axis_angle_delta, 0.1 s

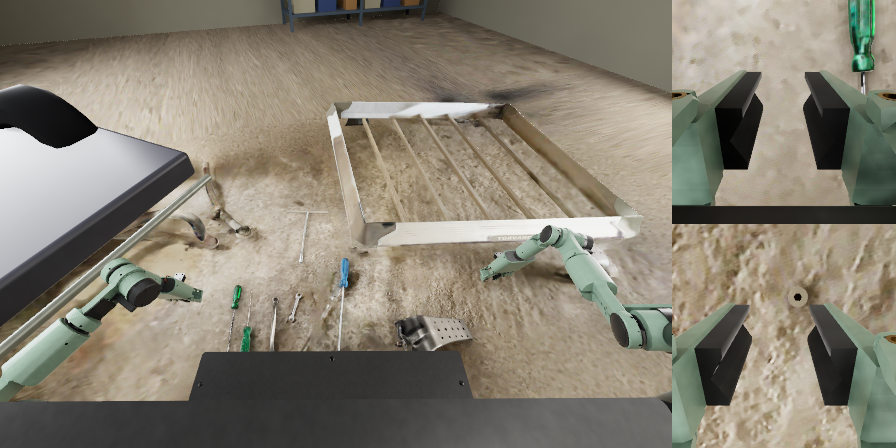R 649 -600 55, 19 1 -98, 8 -100 0, 31. L 517 447 145, 30 -1 -95, 0 -100 0, 22. Base. Camera 105 -1 957, 67 -1 -74, -1 -100 1

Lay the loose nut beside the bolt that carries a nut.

right position: 1.2 -1.4 -1.9; rotation: -0.19 -0.90 -0.40 1.3; gripper: 3.3
left position: 0.0 0.0 0.0; gripper: 2.4
base: 0.0 0.0 0.0
